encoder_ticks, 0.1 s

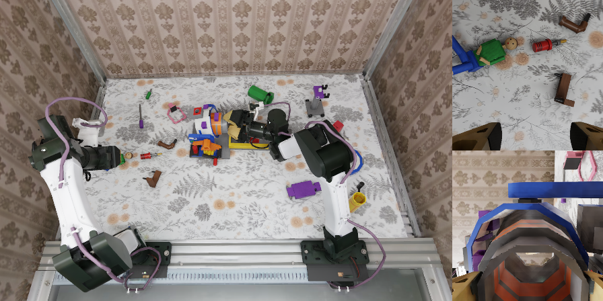R joints 25 127 60 65 -48 88, 417 21 117, 30 95 -3, 0 -3 -100, 64. L joints 29 64 69 -71 18 22, 235 372 218, 48 -9 -87, 0 -99 11, 47. Camera -158 1 948, 49 3 -87, 0 -100 -3
2328,3492,2731,2790,1507,3047,64,2378,2778,2832,1242,2254,2299,47

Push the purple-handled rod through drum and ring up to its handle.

2336,3493,2738,2784,1512,3046,23,2378,2778,2832,1242,2254,2299,47
